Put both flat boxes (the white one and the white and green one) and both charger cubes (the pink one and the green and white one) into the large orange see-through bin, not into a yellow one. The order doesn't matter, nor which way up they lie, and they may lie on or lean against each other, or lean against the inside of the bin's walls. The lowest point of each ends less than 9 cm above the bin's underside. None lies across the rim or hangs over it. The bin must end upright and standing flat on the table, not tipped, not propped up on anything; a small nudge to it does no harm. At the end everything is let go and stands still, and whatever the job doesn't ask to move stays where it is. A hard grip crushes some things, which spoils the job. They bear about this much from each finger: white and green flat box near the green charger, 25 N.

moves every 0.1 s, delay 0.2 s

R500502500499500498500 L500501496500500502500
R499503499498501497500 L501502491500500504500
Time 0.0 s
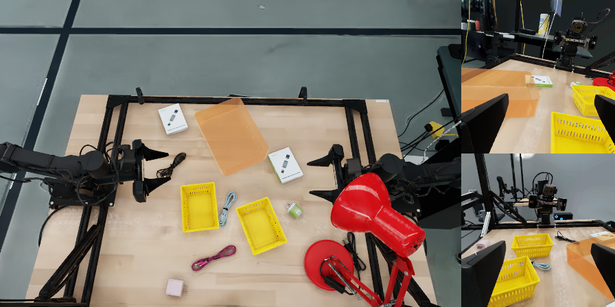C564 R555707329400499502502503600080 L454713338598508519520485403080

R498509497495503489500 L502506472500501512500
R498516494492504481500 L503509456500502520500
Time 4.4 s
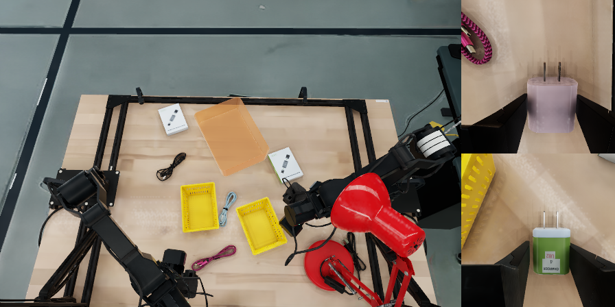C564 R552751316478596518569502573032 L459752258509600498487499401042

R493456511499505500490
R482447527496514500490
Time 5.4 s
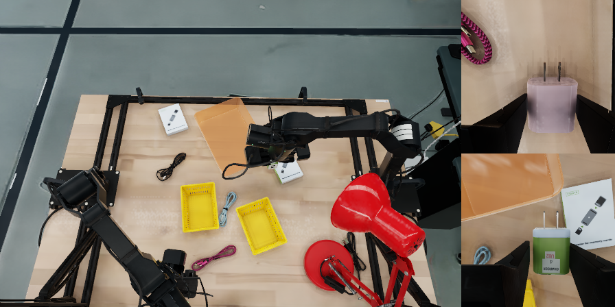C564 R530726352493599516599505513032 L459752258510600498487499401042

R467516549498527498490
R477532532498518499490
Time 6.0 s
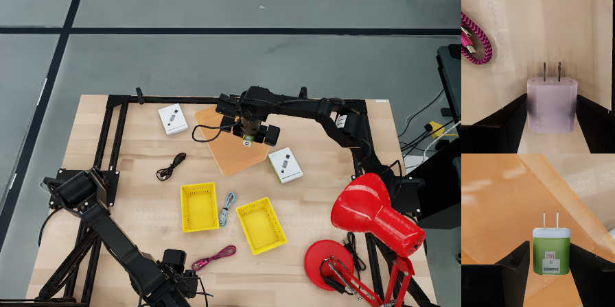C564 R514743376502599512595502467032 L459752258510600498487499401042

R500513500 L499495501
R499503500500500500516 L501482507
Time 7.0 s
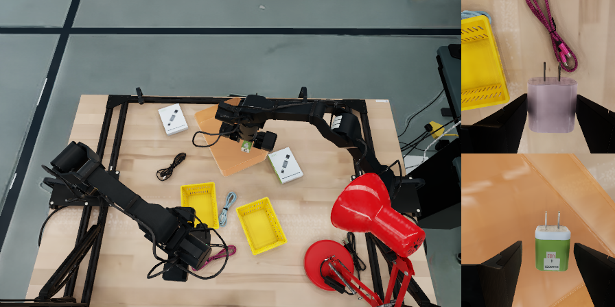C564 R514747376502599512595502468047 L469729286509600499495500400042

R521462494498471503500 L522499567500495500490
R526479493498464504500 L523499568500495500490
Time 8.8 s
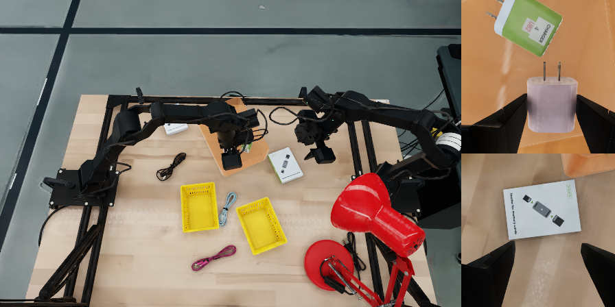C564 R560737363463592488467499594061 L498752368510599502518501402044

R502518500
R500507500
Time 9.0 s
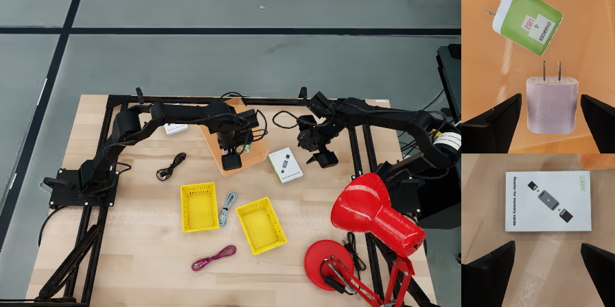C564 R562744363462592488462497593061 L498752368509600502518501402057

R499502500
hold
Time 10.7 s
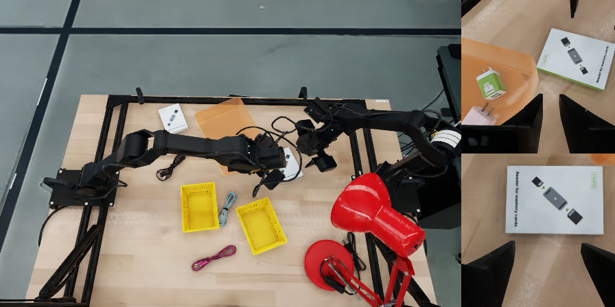C564 R561746362462591487462498593061 L528734350536581545571508430011

L510527497503495495500
L503517498
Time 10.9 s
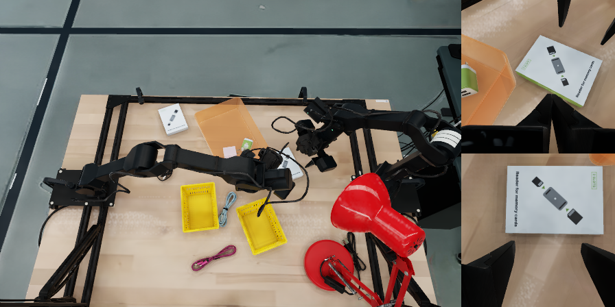C564 R561746362462591487462498593061 L536742346541573554579501439000

L501506499
L500503501
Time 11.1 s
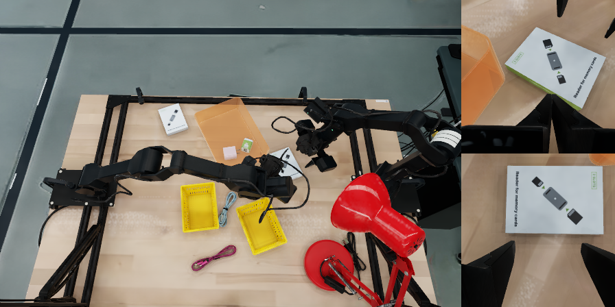C564 R561746362462591487462498593061 L536745346541572556581500441000

hold
hold
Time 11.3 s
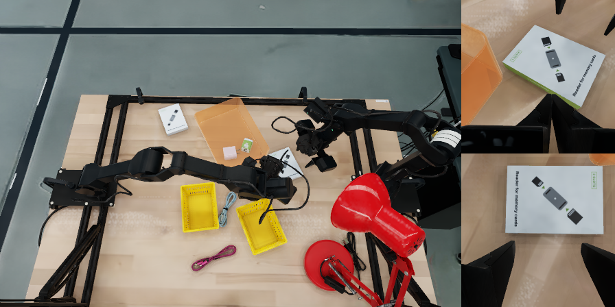C564 R561746362462591487462498593061 L536746346541572556581500441000

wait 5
R500503500 L501504501
R499505500 L502507502
R499514498 L503515503499499499500
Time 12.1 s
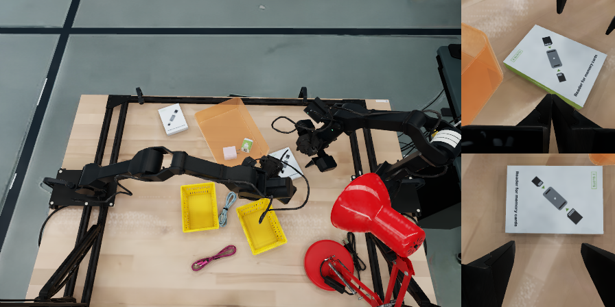C564 R561746362462591487462498593061 L536746346541572556581501441000

R498520498499501499500 L504521504
R498517499 L503518502
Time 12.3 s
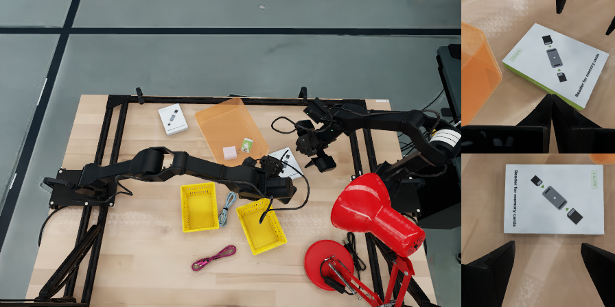C564 R560747362462591487462498593061 L537748347541572556581501441000

R499511499 L502512500
R497505498 L504505501
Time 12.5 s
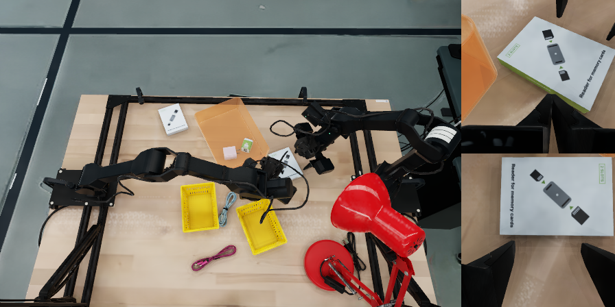C564 R560751362462592487463498593061 L537752348541572556581500441000

R494501497 L507501502
R494500497 L506499502
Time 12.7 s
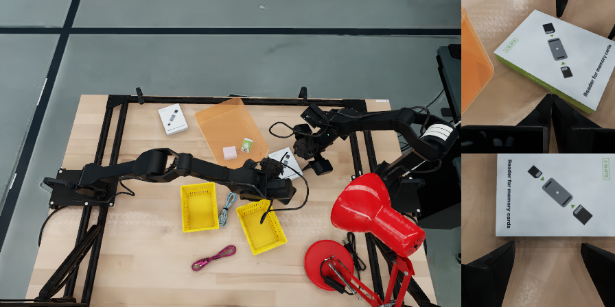C564 R560753361462592487463498593061 L538754348541572556581500442000

R495500499 L504499501
R496499499 L503500501
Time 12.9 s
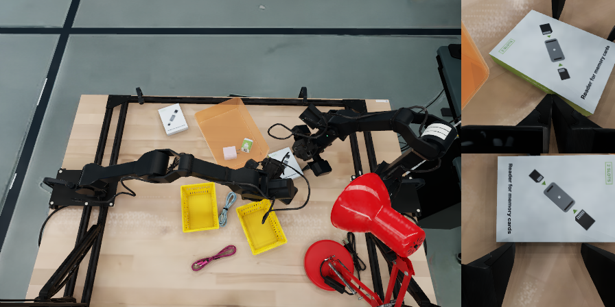C564 R559753361463592487463499593061 L539754348540572556581500442000

R497499499 L502500500
R498499499 L502500501
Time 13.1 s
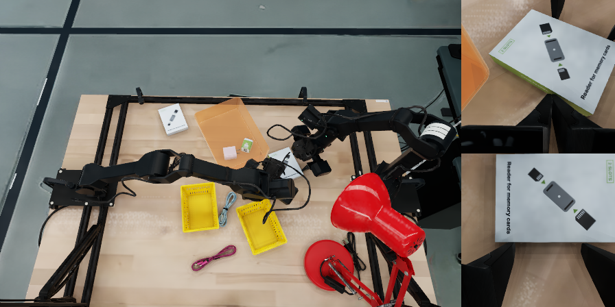C564 R559753361464592487463499593061 L539754348540573556581501441000

R498499499 L502500501
R497499499
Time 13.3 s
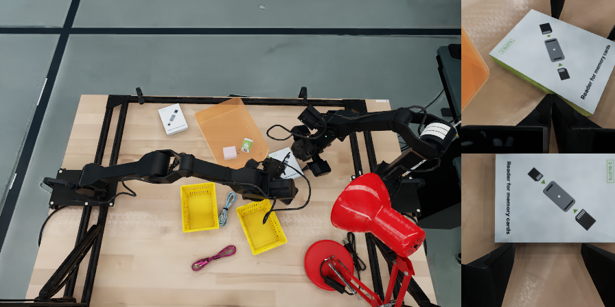C564 R559754361464592487464499593061 L539754348540573556581501441000

R497499499 L502499500
R497499499 L502499500
R498499499 L502499500
R498499499
R497499500
R497499500 L502500501
R498499499 L502500501
R497498499 L502499501
R498499499 L502499500
R497499499 L502499501
R497499499
R497499499 L502499501
R498495500 L503495502
R499492500 L503493501
R500476500 L504477502500503499500
R501462500 L504462502500505499500
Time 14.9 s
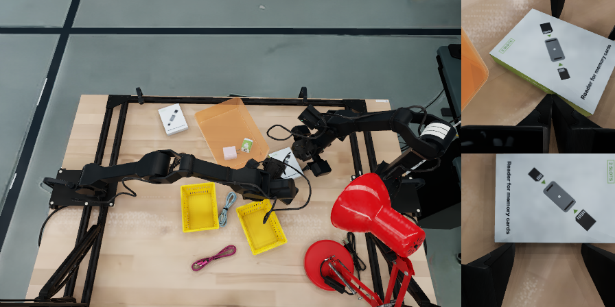C564 R559753361464593487464499593061 L539754348539573556581501441000

R500453500 L503451503500511499500
R499451499 L502448502501514499500
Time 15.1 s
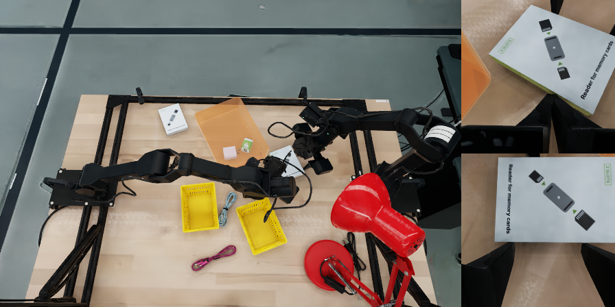C564 R560748361464592487464499593061 L540750348540573555580502439000

R494463502 L497462505501517499500
R489475505 L492473507501517499500
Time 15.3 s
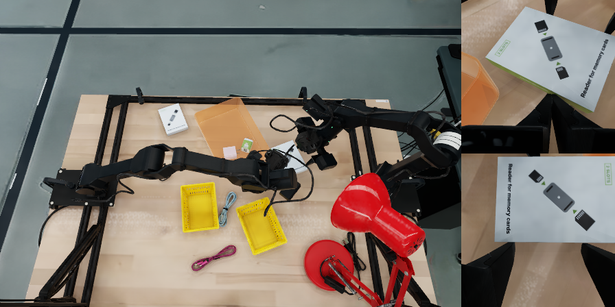C564 R560739361464592487464499593061 L540741348545573551574501433000

R471488516500498502500 L475489518499517500500
R456494525500498502500 L461496526499517502500
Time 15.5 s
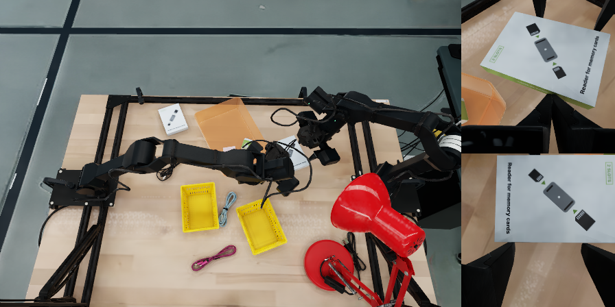C564 R559732362464592487464499593061 L539733349551573546566501425000

R444498535499498502500 L448500536497515505500
R437497539499498502500 L442499538496514507500
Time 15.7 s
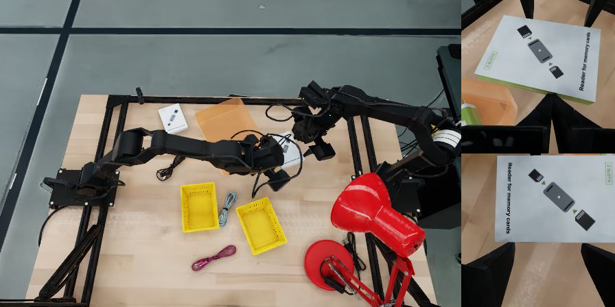C564 R553730366464592487463498593061 L533732353555574539556501417000

R434497540499497503500 L438498541495509509500
R434496539499497503500 L438499539495505511500
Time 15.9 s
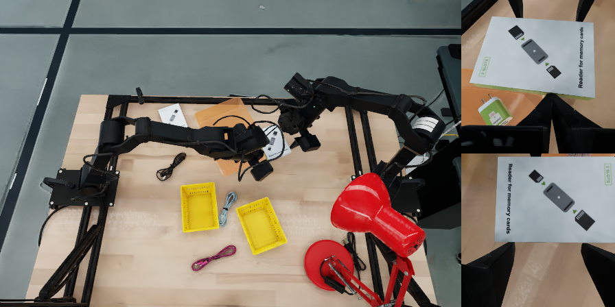C564 R542730374463592486462499592061 L522732361556577531548501412000

R436497538499497503500 L441498538495501511500
R438497537499498503500 L443499536495500510500
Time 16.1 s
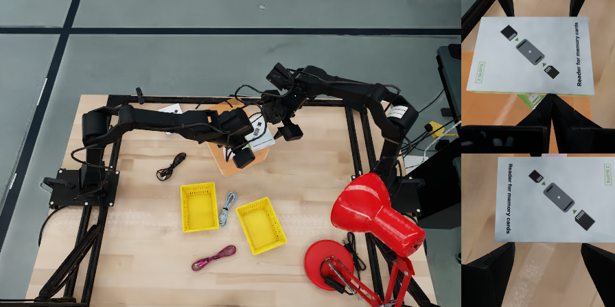C564 R529730382462591485460499592061 L509731369552582525543501410000

R452500528499498503500 L456502529496499508500
R466504519 L469506521497499505500
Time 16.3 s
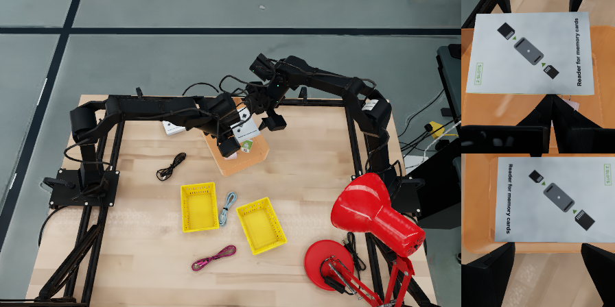C564 R517730391461591484459499591061 L497731377545587522543501410000

R482517508 L487516509
R492527502 L497527504
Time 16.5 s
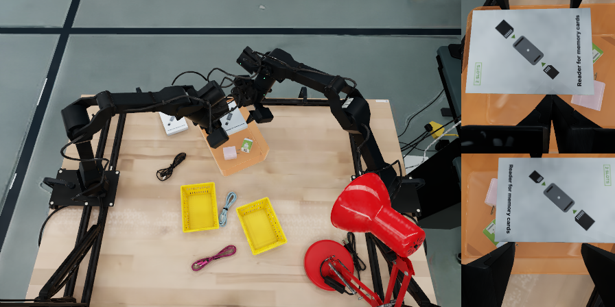C564 R509731396460590483458499591061 L489731383540589520543501410000

R497534498 L502532501
R498534498 L502533501
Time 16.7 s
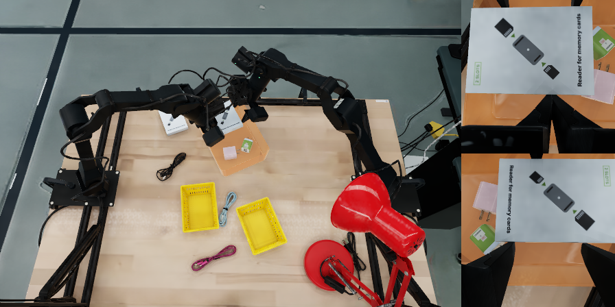C564 R506734398460590483458499591061 L486735384539590519543500410000

R497522498 L503520500
R498512498 L502511500
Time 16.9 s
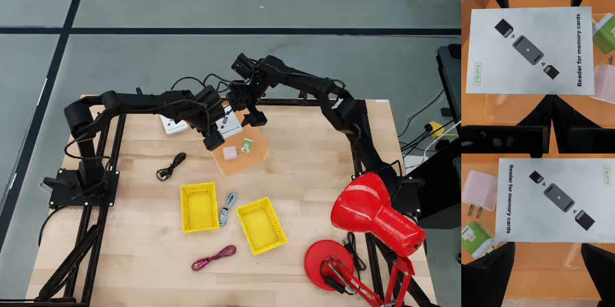C564 R506742398460590482458499591061 L486742384539590519543500410000

R501504500 L499503499
R505501501 L495500497
